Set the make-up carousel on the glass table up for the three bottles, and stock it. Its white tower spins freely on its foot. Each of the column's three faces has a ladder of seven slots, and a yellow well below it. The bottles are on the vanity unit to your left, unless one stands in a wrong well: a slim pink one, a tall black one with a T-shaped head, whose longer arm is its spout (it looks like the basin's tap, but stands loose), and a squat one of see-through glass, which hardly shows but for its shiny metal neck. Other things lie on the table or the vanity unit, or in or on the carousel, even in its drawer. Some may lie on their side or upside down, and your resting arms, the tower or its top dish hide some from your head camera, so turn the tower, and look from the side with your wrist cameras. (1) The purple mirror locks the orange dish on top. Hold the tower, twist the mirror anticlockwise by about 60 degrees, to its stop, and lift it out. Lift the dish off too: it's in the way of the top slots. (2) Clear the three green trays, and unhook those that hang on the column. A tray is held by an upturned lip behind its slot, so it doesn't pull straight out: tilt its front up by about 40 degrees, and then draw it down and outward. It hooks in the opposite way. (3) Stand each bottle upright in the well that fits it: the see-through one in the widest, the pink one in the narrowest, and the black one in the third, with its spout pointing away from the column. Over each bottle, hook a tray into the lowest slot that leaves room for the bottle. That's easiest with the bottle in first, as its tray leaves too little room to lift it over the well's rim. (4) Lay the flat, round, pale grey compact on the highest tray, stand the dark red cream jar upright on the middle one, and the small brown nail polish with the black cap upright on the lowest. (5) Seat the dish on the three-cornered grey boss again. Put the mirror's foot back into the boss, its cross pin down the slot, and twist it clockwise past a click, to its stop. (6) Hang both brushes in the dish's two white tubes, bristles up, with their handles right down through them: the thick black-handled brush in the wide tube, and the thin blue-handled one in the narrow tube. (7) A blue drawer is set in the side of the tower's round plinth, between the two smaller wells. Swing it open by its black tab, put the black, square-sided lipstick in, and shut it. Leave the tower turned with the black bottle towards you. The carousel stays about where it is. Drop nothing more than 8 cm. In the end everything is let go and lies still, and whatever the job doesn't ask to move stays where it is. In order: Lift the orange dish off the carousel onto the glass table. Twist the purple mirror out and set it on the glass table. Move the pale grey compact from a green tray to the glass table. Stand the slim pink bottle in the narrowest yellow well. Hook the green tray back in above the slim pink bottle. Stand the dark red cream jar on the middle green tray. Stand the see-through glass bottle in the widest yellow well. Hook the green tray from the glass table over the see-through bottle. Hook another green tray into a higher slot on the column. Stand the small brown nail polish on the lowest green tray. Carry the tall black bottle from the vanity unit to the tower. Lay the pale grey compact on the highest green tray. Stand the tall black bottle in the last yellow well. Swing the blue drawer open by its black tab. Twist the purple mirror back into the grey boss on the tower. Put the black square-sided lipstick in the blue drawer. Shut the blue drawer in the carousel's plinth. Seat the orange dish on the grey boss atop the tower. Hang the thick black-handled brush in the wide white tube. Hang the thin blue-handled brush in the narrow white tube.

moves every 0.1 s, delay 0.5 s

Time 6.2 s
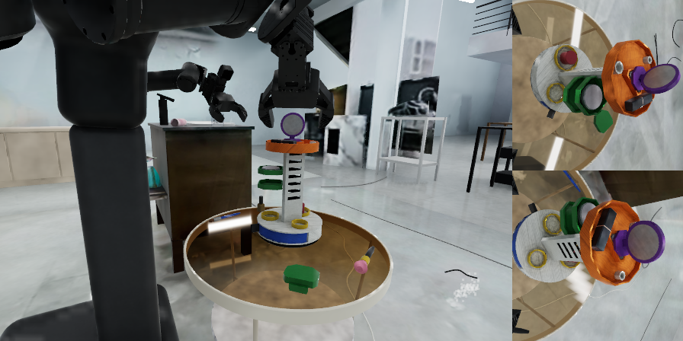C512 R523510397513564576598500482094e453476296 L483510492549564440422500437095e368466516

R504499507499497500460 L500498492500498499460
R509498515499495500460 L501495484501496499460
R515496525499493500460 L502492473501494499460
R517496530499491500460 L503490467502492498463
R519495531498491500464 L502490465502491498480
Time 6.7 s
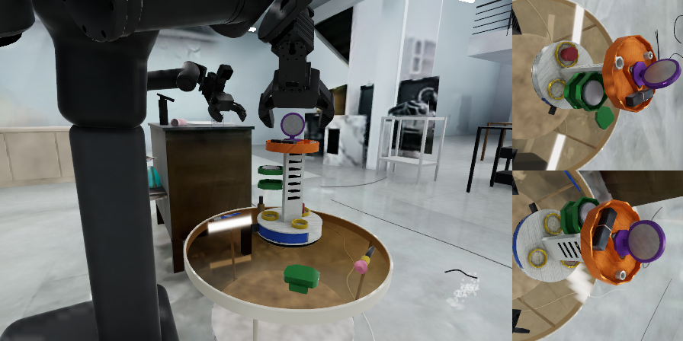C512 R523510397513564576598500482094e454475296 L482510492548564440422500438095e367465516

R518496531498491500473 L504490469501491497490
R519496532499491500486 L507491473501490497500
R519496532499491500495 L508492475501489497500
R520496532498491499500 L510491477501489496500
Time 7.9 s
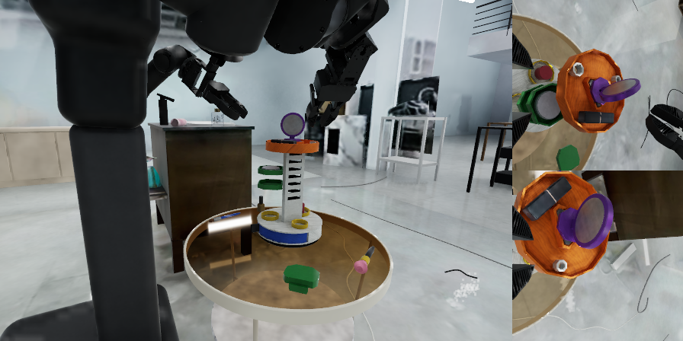C512 R541507427489568572599500514022e496473318 L489503468571562467451510413041e370482503

R502505531503495501500 L525497479496491497500
R495507525502492501500 L529500480495491498500
R493508520501492500500 L527502481495492498500
R495505513501495500500 L523502485496494499500e519505483
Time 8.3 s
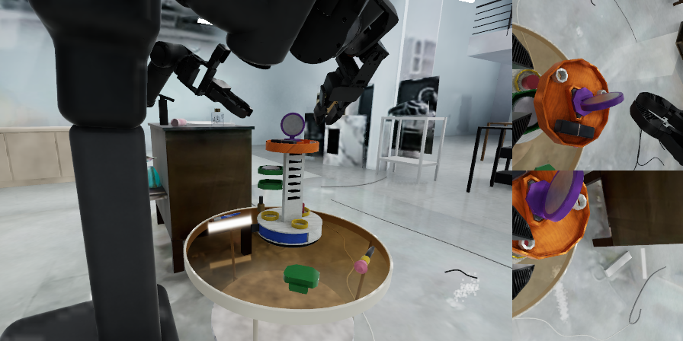C512 R548507442481567571597501524022e505473333 L496501462579559483470512405041e382495491

R495503506500496500500 L519502487496495499500e515502492
R496501503500497500500 L517500493497496499500
R496500503 L512501493497497499500
R497501503500498500500 L511500495498498499500
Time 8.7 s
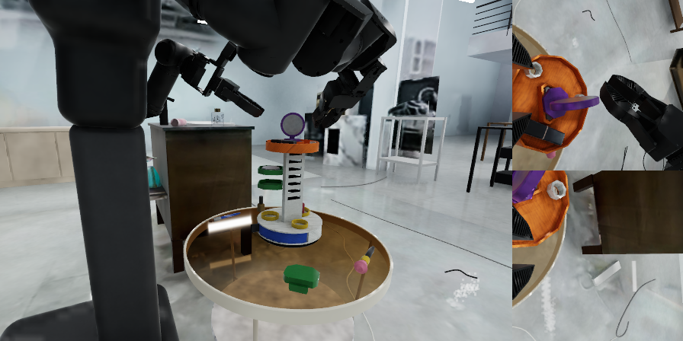C512 R548509453474564572595501532022e508474344 L506501455583555491484508402041e393502476

R496501503 L508501496499498500500e507499504
R497501502500498499500 L508500496499498500500e507498507
R497500502 L508500498499498499500
R497500502 L508501498
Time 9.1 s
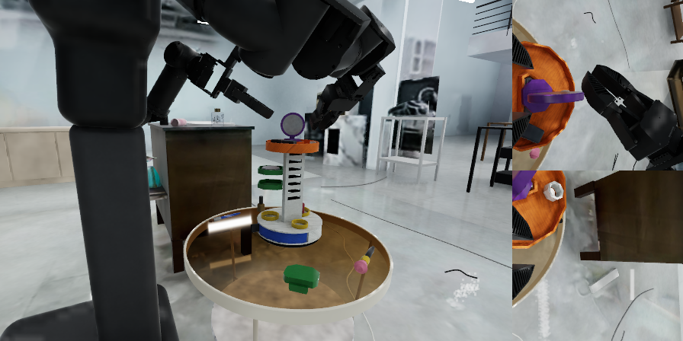C512 R547510455471564571593501537022e508474347 L513502451584554494491503400041e399503472

R497500502500498500500 L506501497499498500500
R497500502 L504500499
R498500502 L502499499e502498508
R498500502 Le501498511
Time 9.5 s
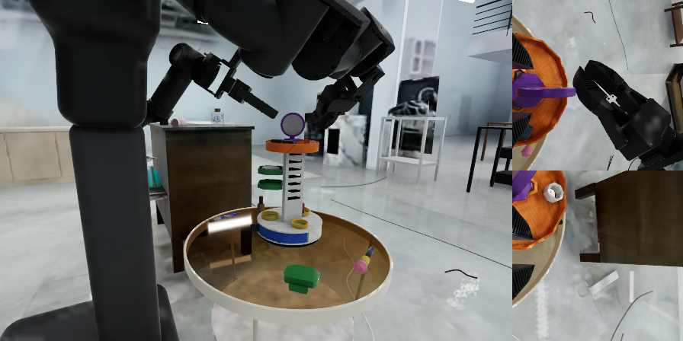C512 R547511455470564571592501538022e508474347 L516502449584554495493501400041e401503471

R498500502 L501500502
hold
hold
hold
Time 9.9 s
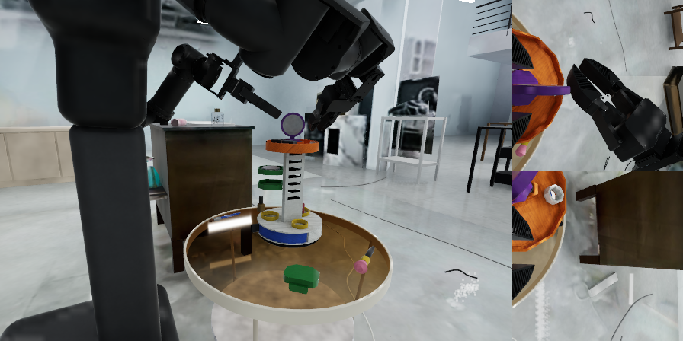C512 R546511456469564570592501540022e508474347 L518502448585553496495499400041e402503471

hold
R499505502 L504502500
R498512503 L508505500
R497518503 L512508500e506495517
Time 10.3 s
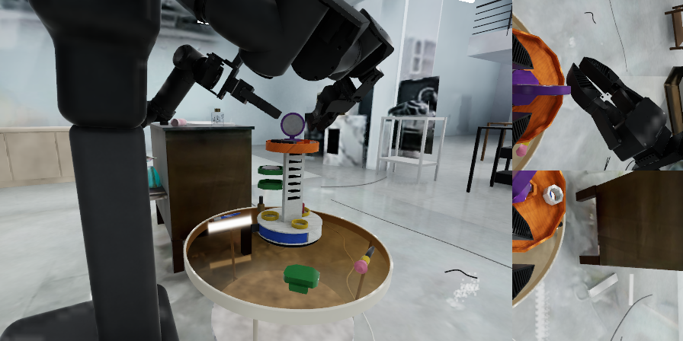C512 R546511456469564570592501540022e508474348 L518502448585553496496500400041e403503473

R497521502 L513508499e508494519
R498518502 L513508501
R499515501 L510506499
R500510501 L508506499
R499506500 L507505500e505496511
R499504500 L507504500e505495512
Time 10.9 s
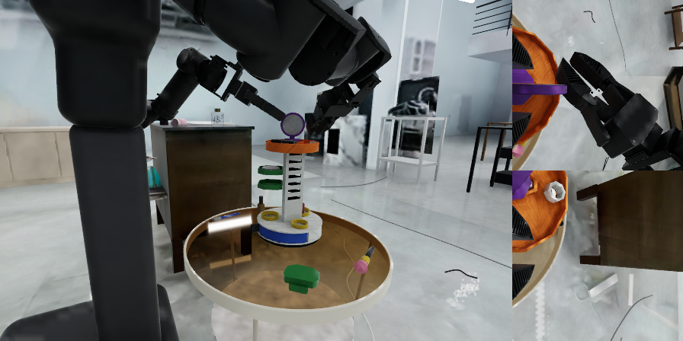C512 R545515457469564570591500540022e508475349 L521504448585553496496499400041e404502476

R500504500 L507504501
R500504500 L506503499
R500503499500501500478 L504503500
R500502499500501500478 L504502500
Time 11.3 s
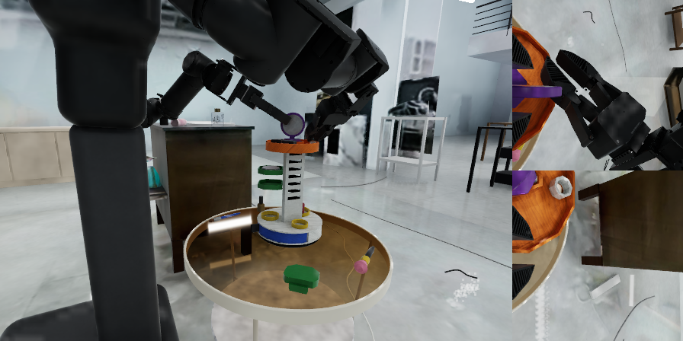C512 R544520458469564570592500540022e507476350 L525506447585553496496499400041e406501479

R500501499500501500485 L502501499500500500460
R501501499 L501500499500499500460e501498505
R501501499 L501500499500500500469e501498505
R501501498 L501500501501500500488
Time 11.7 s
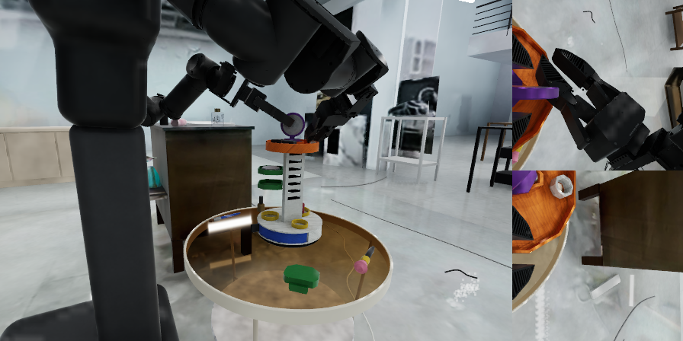C512 R544521458469564570592500540019e506477350 L528508448585553496496500400041e408500482

R501501498 L500500501500500500491
R501501498 L500501501500500500491
R501501499 L500501500500500500491
R501501499
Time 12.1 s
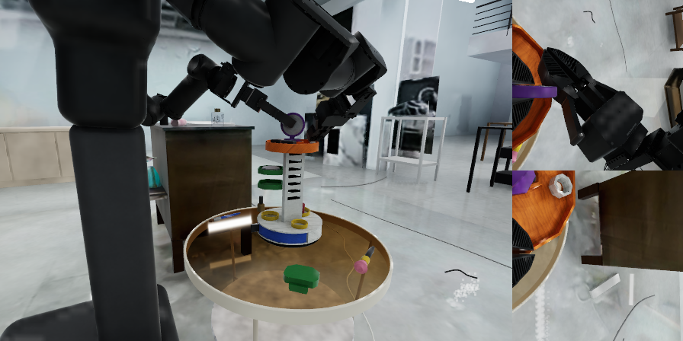C512 R544521459469564571592500540003e506477350 L528508447585553497496500400011e408499482

R501501499
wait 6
R501501498
R501501498500502500498
R501501497500504500498
R502500496500506500498 L500500501500499500491
R502500494500509500498 L500500501500498500491
R502500493500511500498
R502500491500513500498 L500500500500497500491e501499503
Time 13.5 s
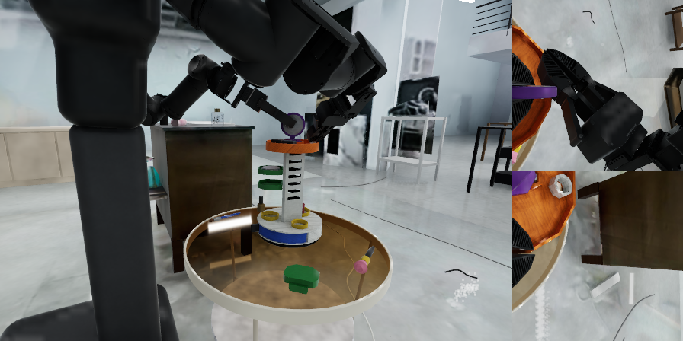C512 R544521458470564571592500539003e506477350 L528508447585553497496500400010e409499483

R502500490500514500498 L500500501500497500491e502499503
R502500490500515500498 L500501500501498500491
R501500489500515500498 L500501501500497500491
R500500489500516500498 L501501501500497500491
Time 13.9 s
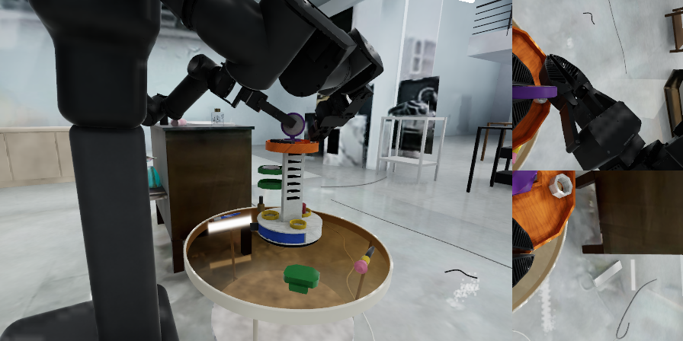C512 R545521456478564574596500529003e504479346 L528508447585553498497500400010e409499482

R500500489500516500498 L500501501500497500491
R499500489500516500498 L500501501500497500491
R498500489500516500498 L500501501500497500491e503498503
R497500489501515500498 L500501501500497500491e504498505
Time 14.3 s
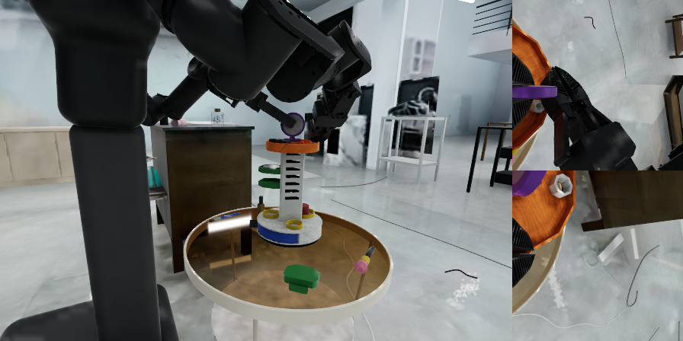C512 R547521453493564577600500508003e498483341 L528508447585553501501500400010e409499482

R497500491501513501498 L500501500501498501491
R497501494500509501498
R497500494500508500498 L501500500500498500491
R497500494500510500498
